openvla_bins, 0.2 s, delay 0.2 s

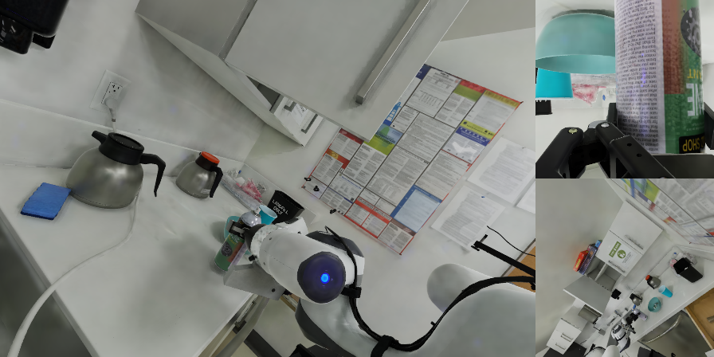R -66 146 605, -42 3 91, -81 -46 -36, 66. Camera 381, 53 -83 -15

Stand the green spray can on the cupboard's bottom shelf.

128 128 128 128 128 128 74
